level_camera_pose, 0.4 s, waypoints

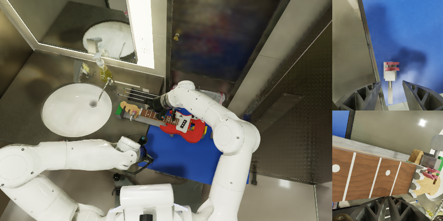R -78 985 496, -60 78 16, -80 -60 -7, 0. L -99 1009 261, 12 96 23, 89 0 -45, 28. Camera 1083, 1 90 44, 100 -1 0
R481746374440578516420440493000 L475752315512596523589500455028

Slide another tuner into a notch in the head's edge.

R481746374440578515420440494000 L476763317512597523589500454029
